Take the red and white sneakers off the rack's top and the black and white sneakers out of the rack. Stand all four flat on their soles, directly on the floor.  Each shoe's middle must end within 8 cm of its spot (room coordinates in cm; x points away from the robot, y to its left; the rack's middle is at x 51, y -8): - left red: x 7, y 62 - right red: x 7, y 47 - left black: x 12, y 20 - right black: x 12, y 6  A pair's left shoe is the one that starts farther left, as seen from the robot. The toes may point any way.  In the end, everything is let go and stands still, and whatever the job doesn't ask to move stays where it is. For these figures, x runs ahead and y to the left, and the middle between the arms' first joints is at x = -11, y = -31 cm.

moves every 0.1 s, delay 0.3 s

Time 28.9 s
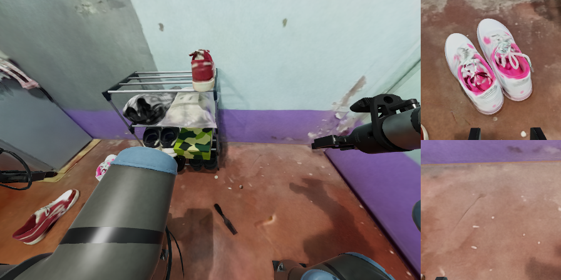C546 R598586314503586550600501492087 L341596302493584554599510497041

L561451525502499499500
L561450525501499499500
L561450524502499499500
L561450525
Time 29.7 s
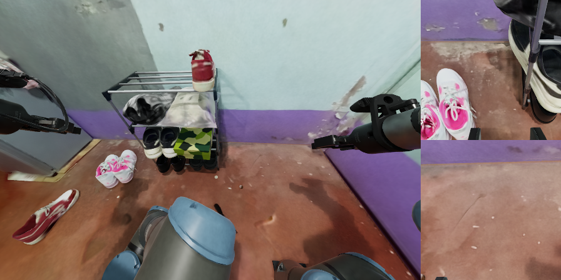C546 R598586314503586550600501492087 L385560321494582557600507500041

L562456525502499499500
L563461525
L564463525501498499500
L567468526501499499500
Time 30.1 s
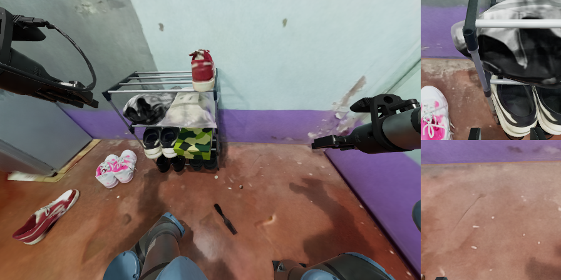C546 R598586314503586550600501492087 L410540331495581559600506501041

L569470527502499499500
L571475527502499499500
L573477527
L575480527501499499500
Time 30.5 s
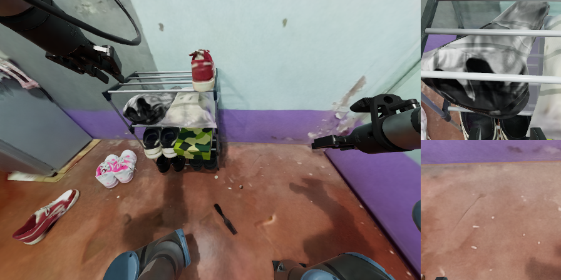C546 R598586314503586550600501492087 L431529339495580560600504503041

L575482527501499499500
L569484525
L562486523501499499500
L547490517
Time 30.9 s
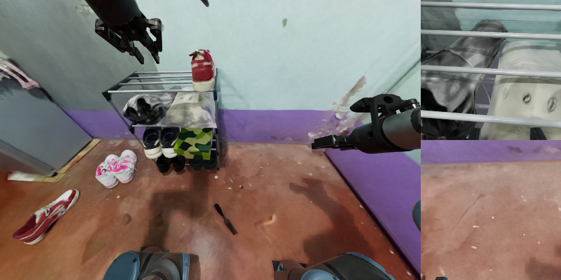C546 R598586314503586550600501492087 L458521349495579561600503504041

L536493513
L517496506
L507498503
hold
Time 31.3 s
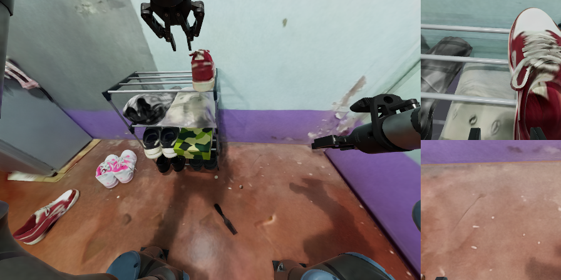C546 R598586314503586550600501492087 L479516357496578562600502505041

hold
L500510506496500500500
L500520512492501500500
L501531520487503499500
L501536523485504499500
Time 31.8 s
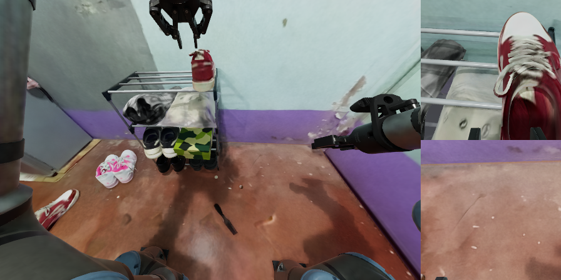C546 R598586314503586550600501492087 L482516358495579561600502505041

L500534521489502500500
L500531517494501500500
L500526513
L499523512
